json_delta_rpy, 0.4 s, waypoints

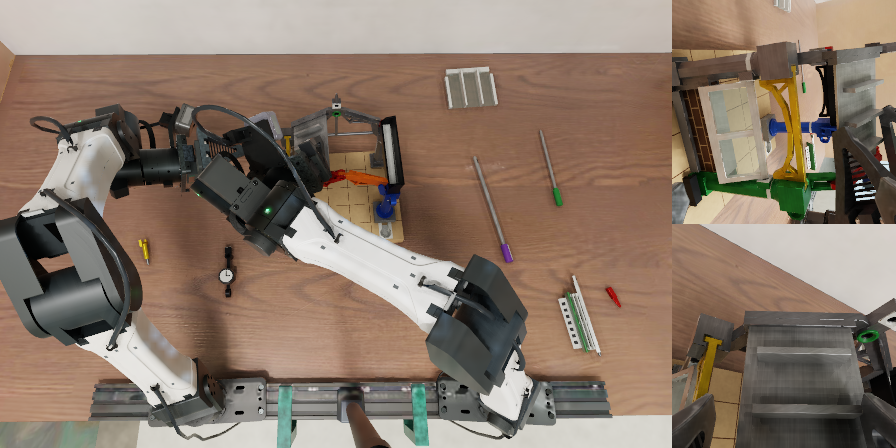R 394 86 203, 86 -23 -45, 5 -85 52, 69. L 394 206 165, 25 -91 -32, -8 -35 93, 90. Camera 62 32 784, 33 -1 -94, 0 -100 0

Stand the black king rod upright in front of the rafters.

{"right": {"position": {"x": -25.0, "y": 0.1, "z": 20.0}, "rotation": {"roll": 1.0, "pitch": 0.0, "yaw": -0.2}}, "left": {"position": {"x": 0.0, "y": -2.0, "z": -4.0}, "rotation": {"roll": -2.0, "pitch": 0.9, "yaw": 0.3}, "grip": 0.97}}
